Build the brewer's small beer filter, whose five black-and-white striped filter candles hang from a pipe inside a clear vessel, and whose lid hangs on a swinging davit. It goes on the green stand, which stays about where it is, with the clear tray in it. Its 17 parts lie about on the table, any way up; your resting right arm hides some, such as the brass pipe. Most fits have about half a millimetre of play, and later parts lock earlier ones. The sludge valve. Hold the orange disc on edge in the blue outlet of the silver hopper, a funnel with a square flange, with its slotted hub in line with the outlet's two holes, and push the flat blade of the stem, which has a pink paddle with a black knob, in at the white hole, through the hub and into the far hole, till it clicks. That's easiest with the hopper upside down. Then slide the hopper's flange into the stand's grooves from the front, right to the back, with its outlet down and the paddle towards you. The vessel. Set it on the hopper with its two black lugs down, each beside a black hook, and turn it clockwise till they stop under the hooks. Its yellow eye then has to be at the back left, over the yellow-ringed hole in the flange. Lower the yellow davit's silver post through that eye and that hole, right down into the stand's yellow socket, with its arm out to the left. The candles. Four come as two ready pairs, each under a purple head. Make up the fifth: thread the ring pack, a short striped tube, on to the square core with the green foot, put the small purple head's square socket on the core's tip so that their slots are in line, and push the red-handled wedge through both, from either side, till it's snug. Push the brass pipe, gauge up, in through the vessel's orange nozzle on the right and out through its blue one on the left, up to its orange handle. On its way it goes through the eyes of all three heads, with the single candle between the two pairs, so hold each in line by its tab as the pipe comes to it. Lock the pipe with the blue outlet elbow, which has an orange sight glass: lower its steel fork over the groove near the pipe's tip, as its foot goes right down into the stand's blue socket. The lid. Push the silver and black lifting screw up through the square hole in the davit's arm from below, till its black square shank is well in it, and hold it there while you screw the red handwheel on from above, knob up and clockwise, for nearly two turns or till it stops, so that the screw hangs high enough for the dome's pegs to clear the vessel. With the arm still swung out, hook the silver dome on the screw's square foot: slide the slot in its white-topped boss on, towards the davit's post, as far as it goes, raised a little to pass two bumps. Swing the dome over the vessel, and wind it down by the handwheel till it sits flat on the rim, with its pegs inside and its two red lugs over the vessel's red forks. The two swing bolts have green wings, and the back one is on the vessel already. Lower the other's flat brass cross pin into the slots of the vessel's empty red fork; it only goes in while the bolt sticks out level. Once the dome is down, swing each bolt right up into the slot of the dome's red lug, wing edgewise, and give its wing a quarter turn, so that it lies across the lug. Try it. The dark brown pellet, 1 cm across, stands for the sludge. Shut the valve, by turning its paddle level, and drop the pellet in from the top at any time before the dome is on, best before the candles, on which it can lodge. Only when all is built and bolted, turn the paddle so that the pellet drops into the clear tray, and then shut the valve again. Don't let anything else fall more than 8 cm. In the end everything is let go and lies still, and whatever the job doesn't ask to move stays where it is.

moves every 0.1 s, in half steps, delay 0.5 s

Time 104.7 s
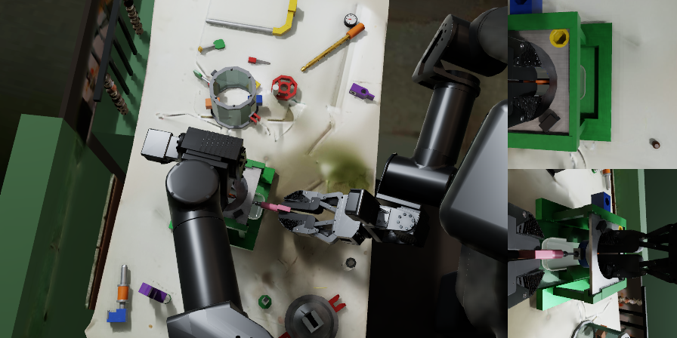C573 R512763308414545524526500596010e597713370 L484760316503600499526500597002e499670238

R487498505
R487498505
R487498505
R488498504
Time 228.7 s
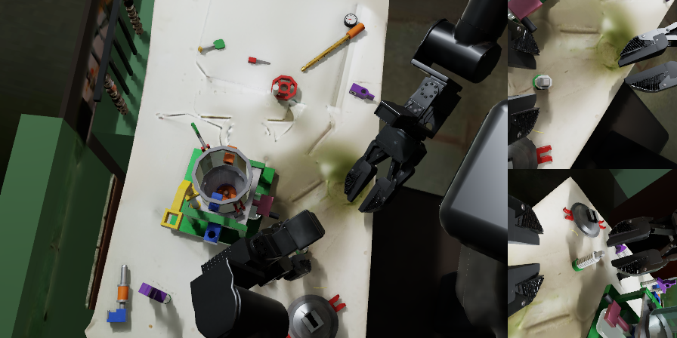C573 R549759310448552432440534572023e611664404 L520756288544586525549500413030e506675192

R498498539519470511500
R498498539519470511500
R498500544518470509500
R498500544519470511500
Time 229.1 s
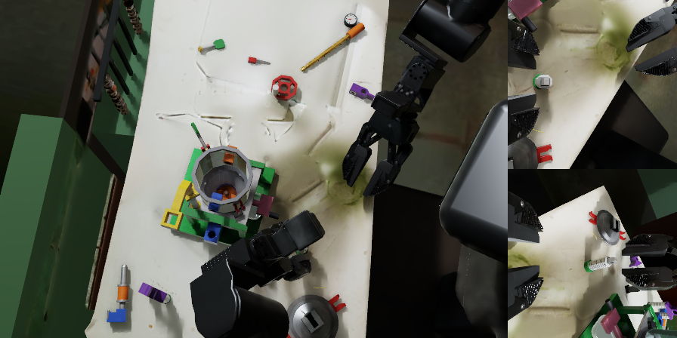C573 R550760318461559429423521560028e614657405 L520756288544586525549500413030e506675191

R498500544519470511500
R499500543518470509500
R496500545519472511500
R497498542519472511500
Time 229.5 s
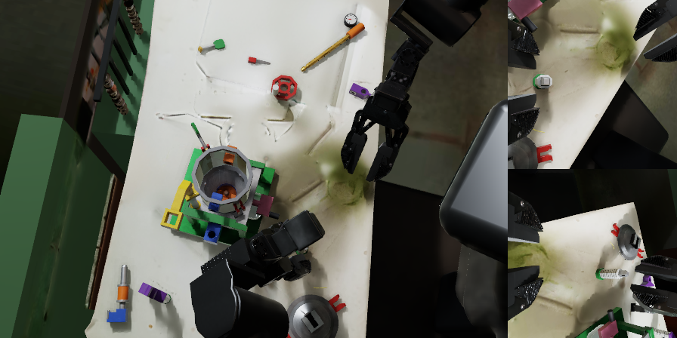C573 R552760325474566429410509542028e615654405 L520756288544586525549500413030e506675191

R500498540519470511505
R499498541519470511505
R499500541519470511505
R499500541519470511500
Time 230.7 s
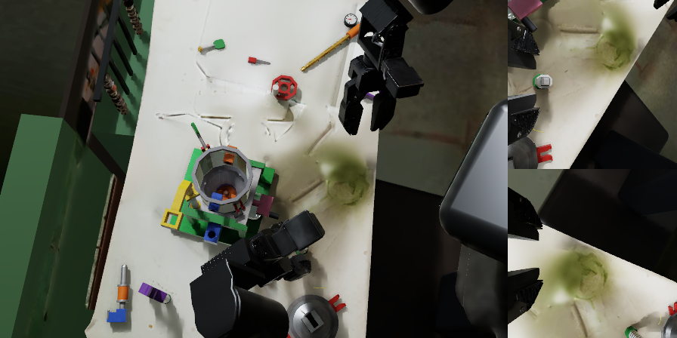C573 R555761350501588453405487473034e615650405 L520756288544586525549500413030e506675191

R500498540518468509500
R502500539518468509500
R500500540519470511505
R502498539518472509505
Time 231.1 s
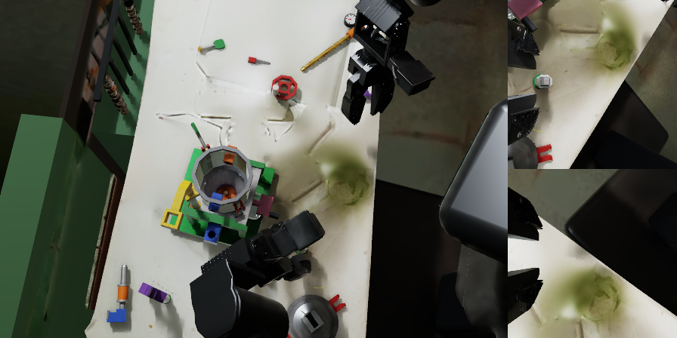C573 R557762357505593465413487453034e616650405 L520756288544586525549500413030e506675191

R501496520509482504500
R499496516509486504500e510506497
R499498521512482505500e512504496
R503498514509484504500
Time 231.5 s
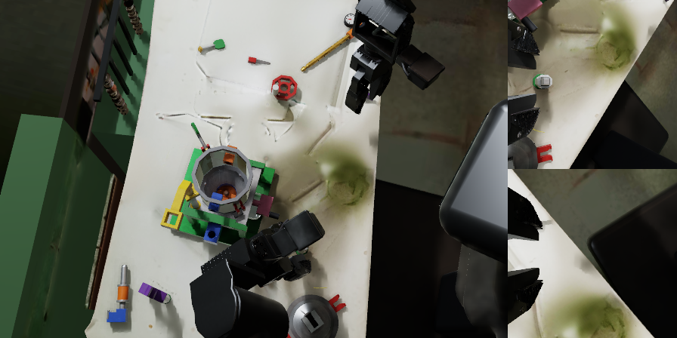C573 R557762367505598481429490430034e616649405 L520756288544586525549500413030e506675191

R502498513506488504500
R504498512505488504500
R501500511505488504500
R501498511505490502500
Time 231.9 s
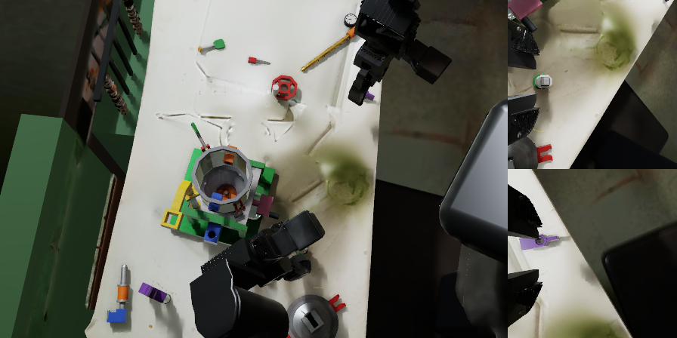C573 R558762372504599490439494421038e617649404 L520756288544586525549500413030e506675191

R500498509506490504500
R497498508505492504500
hold
hold
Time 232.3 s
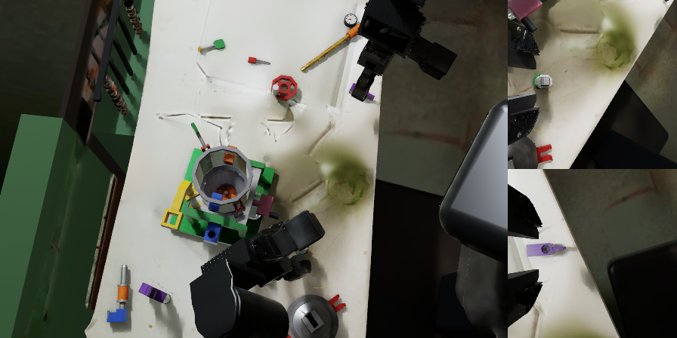C573 R558762376501600496448497415038e618648404 L520756288544586525549500413030e506675191

hold
hold
hold
hold
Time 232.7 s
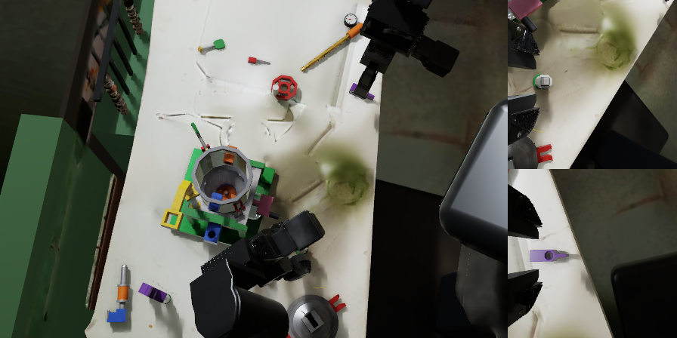C573 R559763378500600500453500411038e619648404 L520756288544586525549500413030e506675191

hold
R499520498
R499538498
R505542497
R506536499
R506522499
R507518501501500497495
R505520502501500497495
R504520500
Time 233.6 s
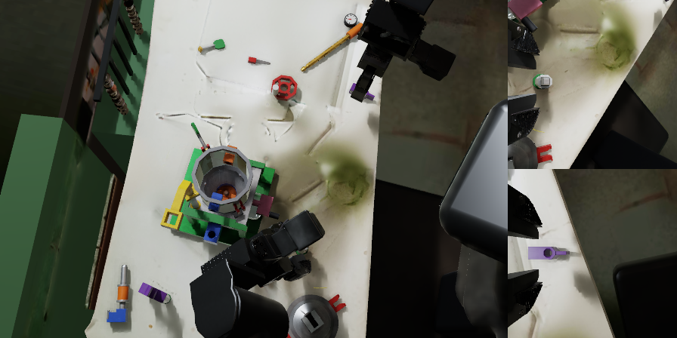C573 R558766377498600500454499411038e617650404 L520756288544586525549500413030e506675191

R504518500
R504518500
R505520502
R505516502
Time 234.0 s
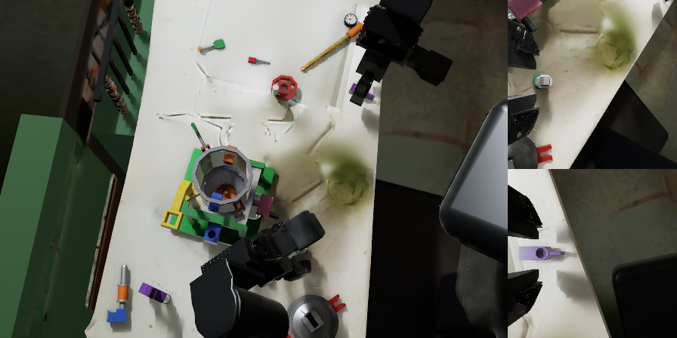C573 R558770377499600500454500411037e615651405 L520756288544586525549500413030e506675191

R505508502
R503504501
R503504501
R504504500
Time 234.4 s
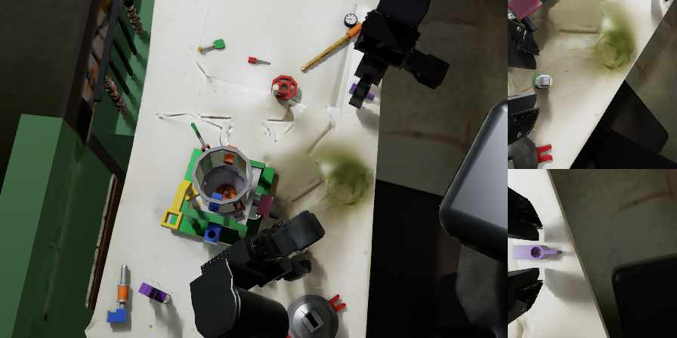C573 R558774377499600500454500411034e613653405 L520756288544586525549500413030e506675191

R505504502
R505504502
R505504502
R505504502
R505502502
hold
R500502500500502500473
R500502500500502500473
R502500499499500498481
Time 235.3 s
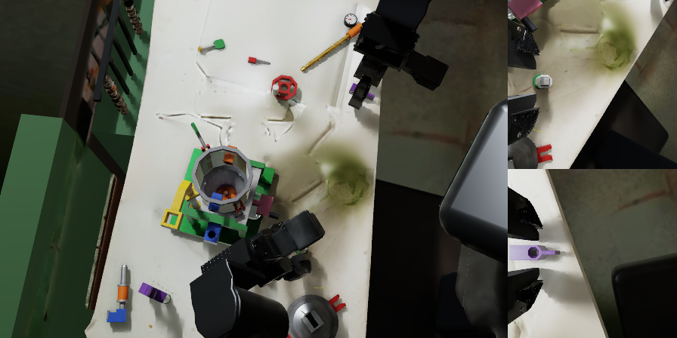C573 R558775377499600500454500411034e612654405 L520756288544586525549500413030e506675191

R504502500499500498490
R503502501500500500490
R503502501500500500490
hold
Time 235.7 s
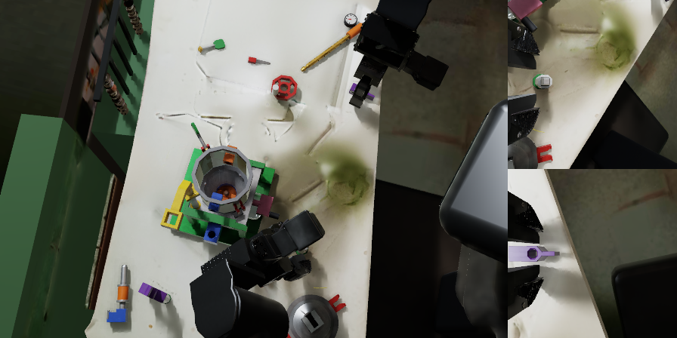C573 R558775377499600500454500411022e612654405 L520756288544586525549500413030e506675191

hold
hold
hold
R500472496497502499490 L495494496509500500500
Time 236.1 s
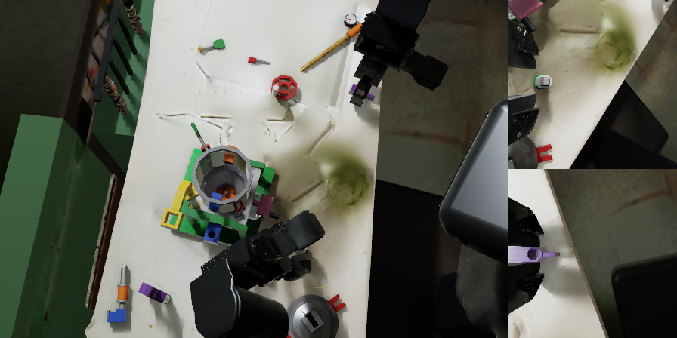C573 R558775377500600500454500411018e612654405 L520756288544586525549500413030e506675191

R498442492496504500490 L489486492518502500500
R488446495 L489490492513500500500
R482462478487512502490 L486488489521498501500
R480466456475522499490 L484480486531500500500
R474468457474524502490 L475484477531500500500
R475472459474524502490 L477486480532500502500
R474474457473524500490 L477496480532498502500
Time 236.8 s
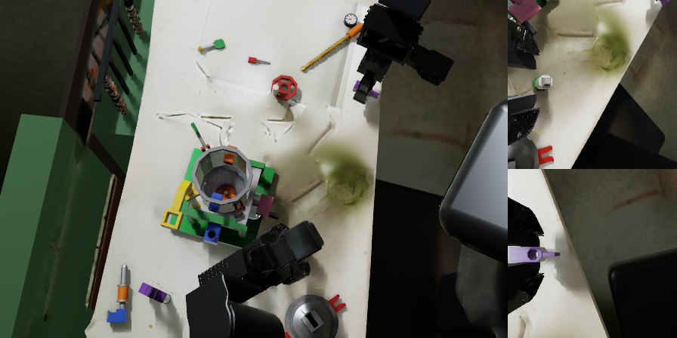C573 R559769377500600498452498412018e615651405 L519754287544584531548507413030e508674187

R475474459474526502490 L478506480531500500500
R475474459474526502490 L480518479531500500500
R480474456475524499490 L478526480531500500500
R479476455475524499490 L479534477530500498500
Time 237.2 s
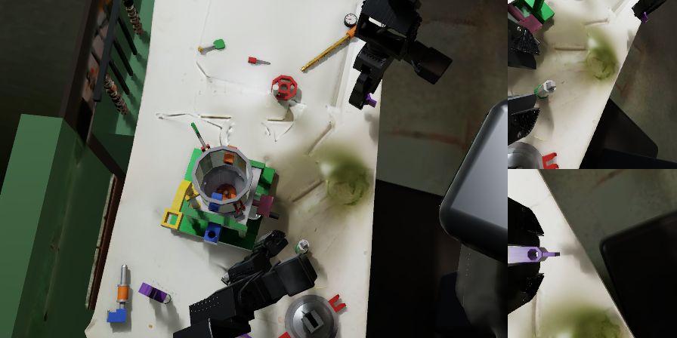C573 R556762367499598480440484422018e617649404 L515750285545575548547526416030e513673178

R479476455473526500490 L482538482531500500500
R483476453470524499490 L485536483527500500500
R484476452472524498490 L488532486524500499500
R484478454472524498490 L493520495513500500500
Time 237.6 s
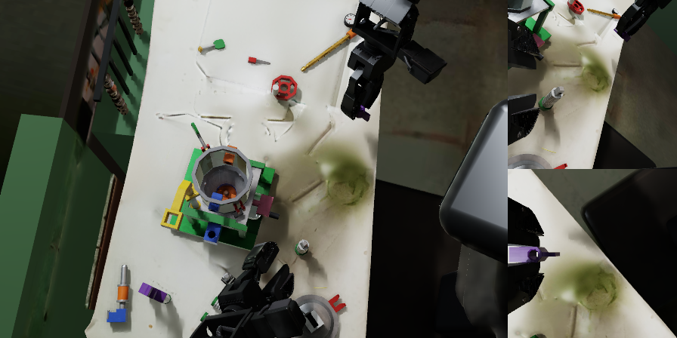C573 R551757357494592461427469439018e618649404 L511750281544561566547547425030e517676175

R485476449472524498490 L499512498
R486480451472524498490
R485480449472524498490
R487486448472524498490
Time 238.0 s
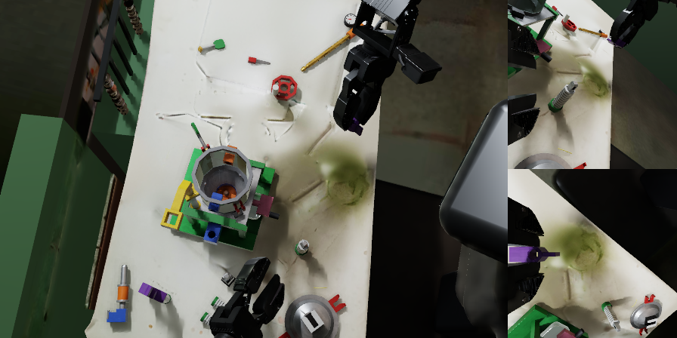C573 R546751347485582445418459461018e619649404 L507756277545545577546562437030e518684180

R486486446470524499490
R489490447471524497490
R487494448471522497490
R486496446470522498490
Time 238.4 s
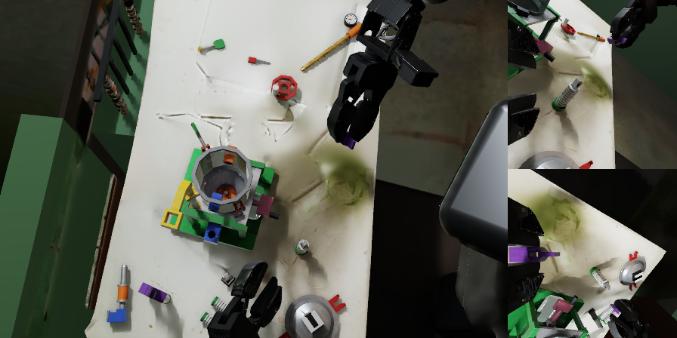C573 R542746338473570434413453486018e619649404 L507757277545542579546564439030e517687183

R488500450471524497490
R489504452471524497490
R488504450472524498490
R488504450472522498490
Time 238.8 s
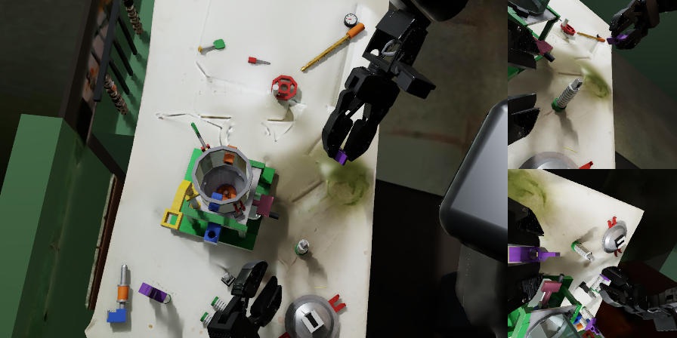C573 R537743327460555427412453512018e617651404 L507757277545542579546564439030e517687183

R488504450471522497490
R486504451471524497490
R487504453471524497490e441554490
R489504452471522497490e437558483
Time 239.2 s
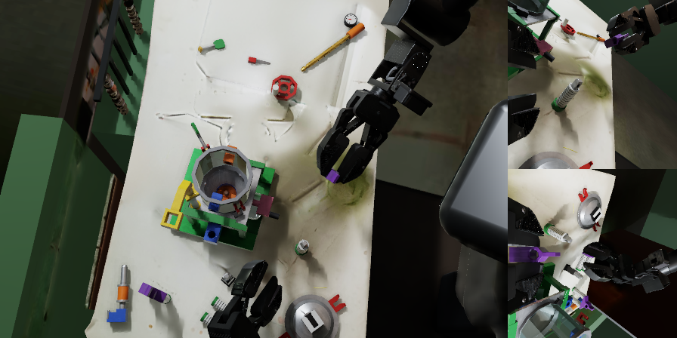C573 R533742317446539425417459538018e611658405 L507758277545542579546564439030e517687183

R486504451472522498490
R484504452472524498490
R486506451472522498490
R490504471484512499490
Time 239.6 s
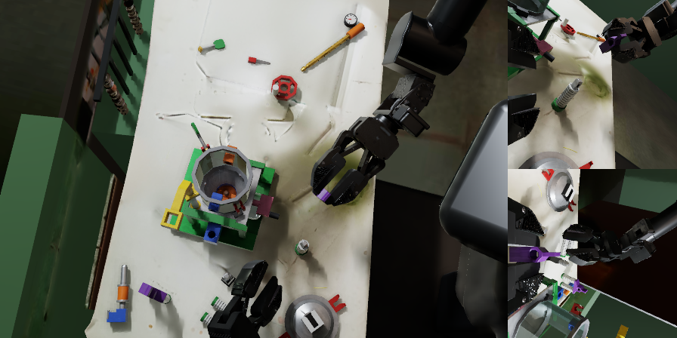C573 R529742309435526429425467557018e604667404 L507758277545542579546564439030e517687183

R492504475486512498490
R484500477483518497490
R490498467481514498490
R493502486491508500490
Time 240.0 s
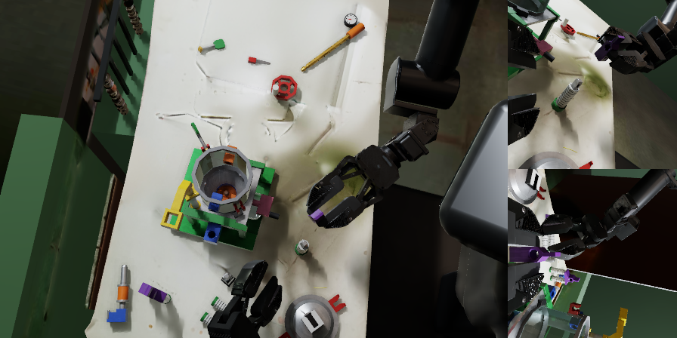C573 R525742298421510439438484577018e591681398 L507758277545542579546564439030e517687183

R496510493496504500490
R495514496
R496514493498502501490
R496512497498502501490
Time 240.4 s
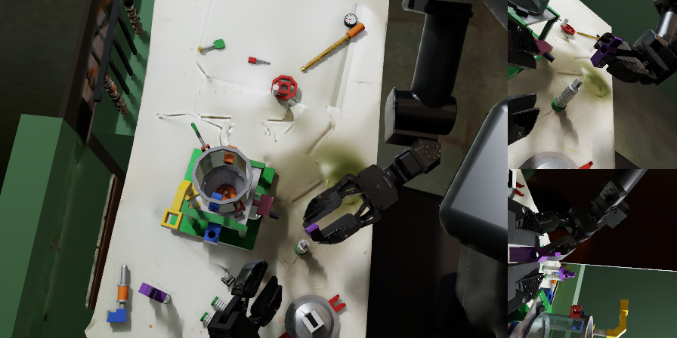C573 R523742292415504447447495585018e587691392 L507758277545542579546564439030e517687183

R496512497496502500490
R495512496
R495512496498504501490
R497508499
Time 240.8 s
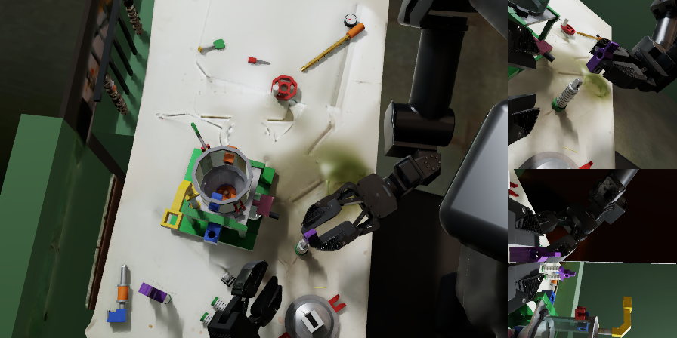C573 R522744290414502450449498586018e586695389 L507758277545542579546564439030e517687183

hold
hold
hold
hold
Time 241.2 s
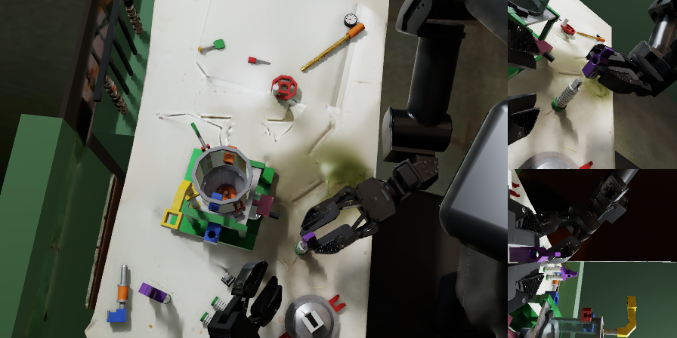C573 R522746289413501451451499587018e586698387 L507758277545542579546564439030e517687183

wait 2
R497506499500498500490
R496510500
R496512500500496500490
R497510499
R496510502
R498506501
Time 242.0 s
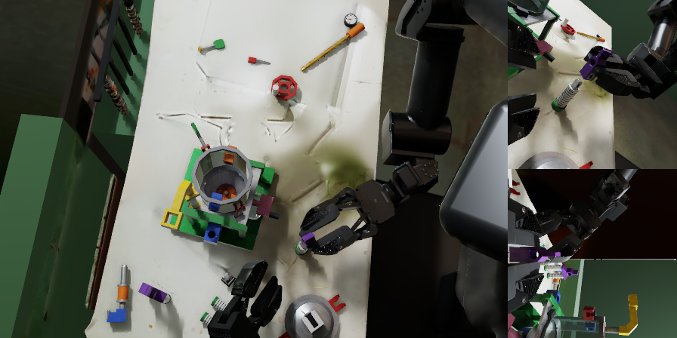C573 R522747289413501451451499587018e586699385 L507758277545542579546564439030e517687183

R500504500
hold
hold
hold
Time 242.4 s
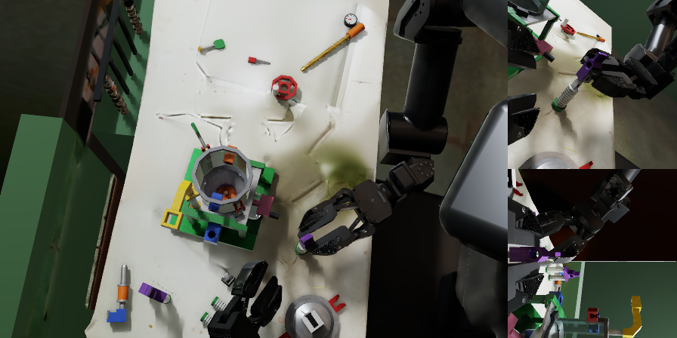C573 R521749289413500450450500587018e585700385 L507758277545542579546564439030e517687183

R500504500
R500506500
R500506500
R499506498
R499508498
R500508500
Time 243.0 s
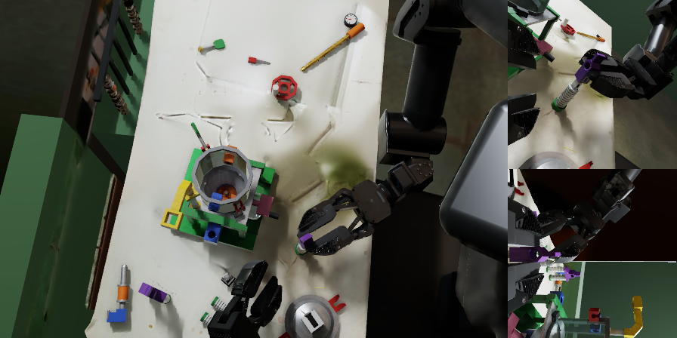C573 R521750289414500450450499586018e585700384 L507758277545542579546564439030e517687183

R501510502
R500512500
R500514500
R500514500
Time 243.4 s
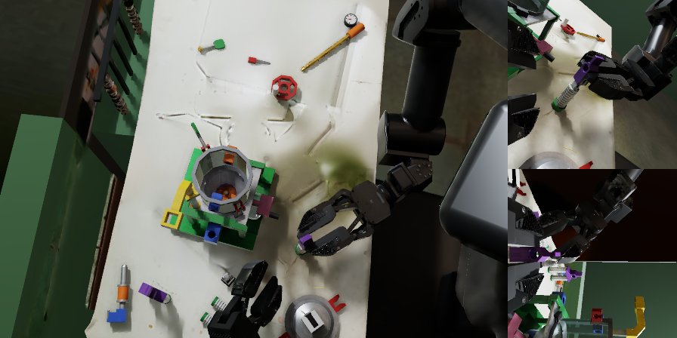C573 R521751289414500450450500586018e585701384 L507758277545542579546564439030e517687183

R501512502
R500506500
hold
hold
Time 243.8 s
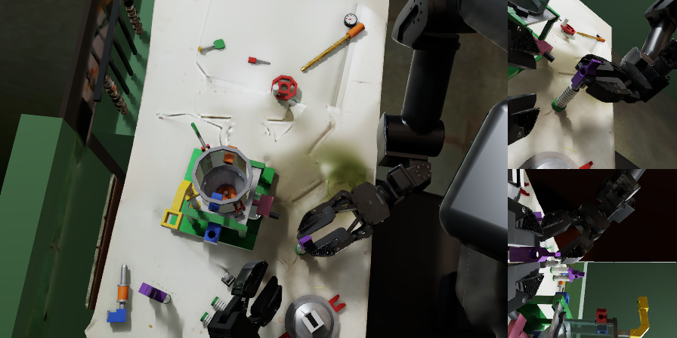C573 R521753289414500450450500586018e585702383 L507758277545542579546564439030e517687183

hold
R500502500500500500514
R500502500500500500512
R501500502500500500510
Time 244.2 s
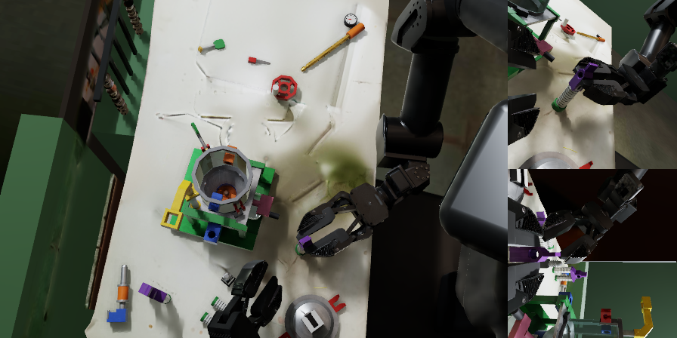C573 R521755289414500450450500586018e585703381 L507758277545542579546564439030e517687183

hold
hold
hold
hold
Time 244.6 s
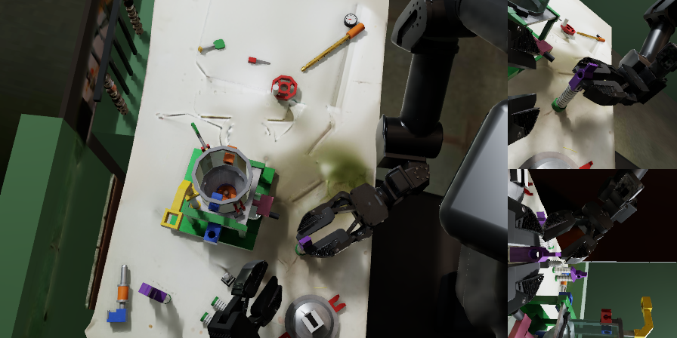C573 R521755289414500450450500586019e585703381 L507758277545542579546564439030e517687183

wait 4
R507500505
R516500510
R526502516
R535502516
R526496538502504490500
R517488559504508482500
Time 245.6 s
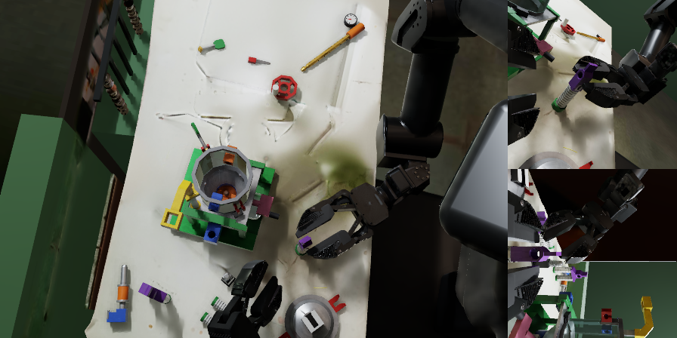C573 R521755289414500450450500586029e585703382 L507758277545542579546564439030e517687183

R507486548504506487500
R494482541503506485500
R482480554504508478500
R480474557504508478500
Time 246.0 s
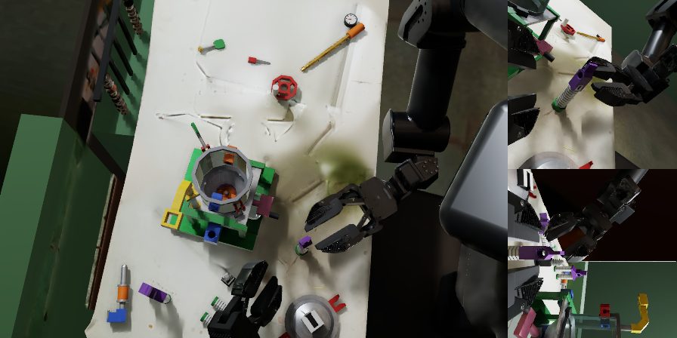C573 R525754292414500450450499586029e587702383 L507758277545542579546564439030e517687183

R480470553505508479500
R480472557507510478500
R479472556505510479500
R478470554503508479500
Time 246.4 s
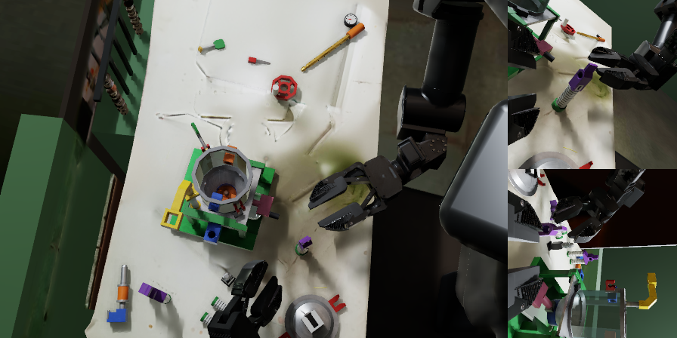C573 R526752304412514455455503589029e593690393 L507758277545542579546564439030e517687183

R478470558504508478500
R477470557506508481500
R474470554506508481500
R472472559507510478500
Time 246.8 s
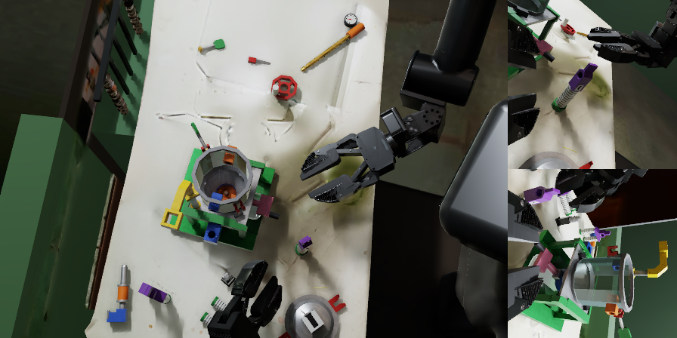C573 R522748317413531463462506593029e599675401 L507758277545542579546564439030e517687183

R472472555505508484500
R472478555504508482500
R473490565506510477500
R471484557507508483500
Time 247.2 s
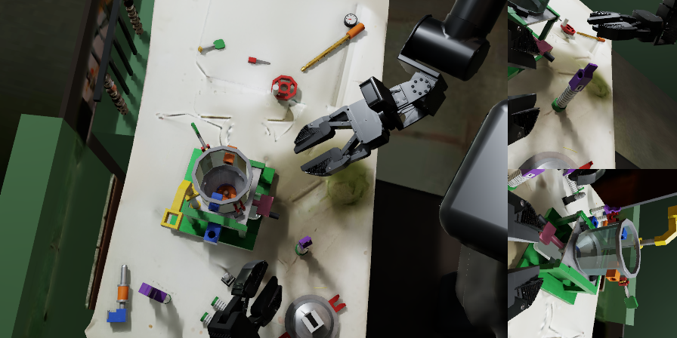C573 R519744329418548469470509595029e609661405 L507758277545542579546564439030e517687183

R471492557507508483500
R473504565506510477500
R471504562506508481500
R469508563505508484500
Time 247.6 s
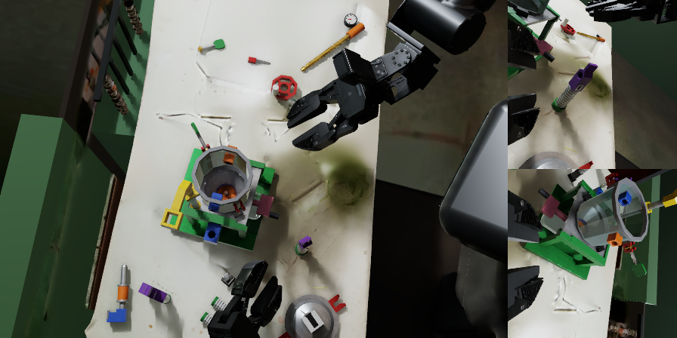C573 R515742342426563477479510597029e615653405 L507758277545542579546564439030e517687183

R474520567504510478500
R473518565505510479500
R471518566506510481500
R474526567504510478500
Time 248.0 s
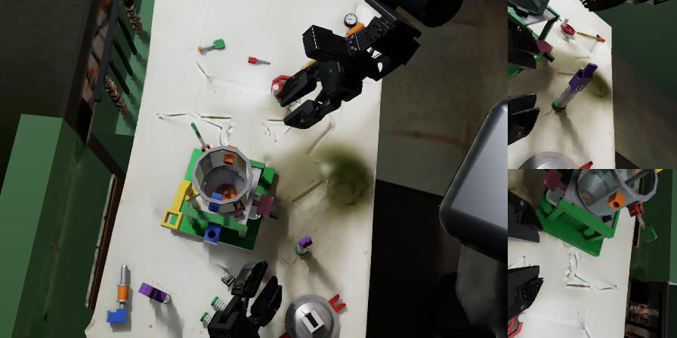C573 R512743353436575483486510599029e613652405 L507758277545542579546564439030e517687183

R475524565504510478500
R474524567505512479500
R475526569504512478500
R477524565504510478500
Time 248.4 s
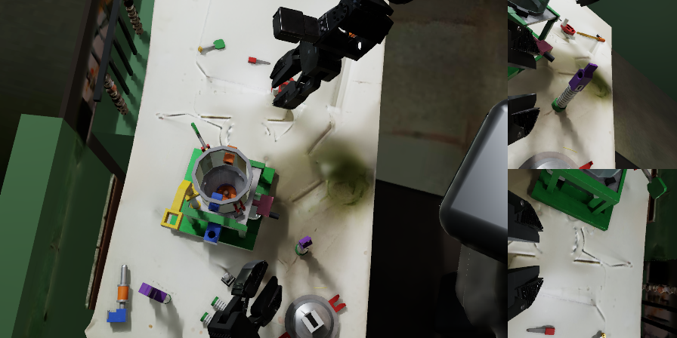C573 R508746363446584488493509599029e607652406 L507758277545542579546564439030e517687183

R475522565505510479505e427494490
R476522559503510480505e427494485
R483522556503510480500
R489518544503508485500
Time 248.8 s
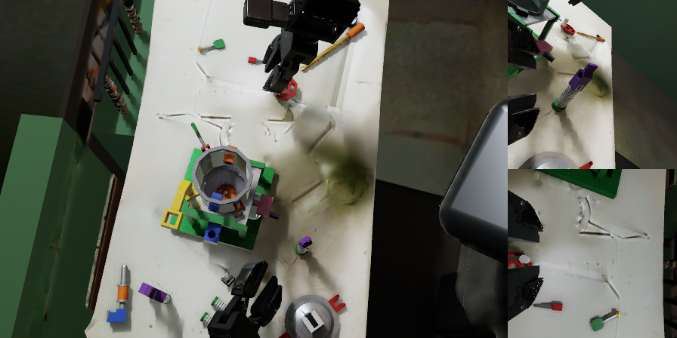C573 R504753377463593494502507600029e594654406 L507758277545542579546564439030e517687183

R490514534503506487500
R494510528502506490500
R494508523501504493500
R496508518501504493500
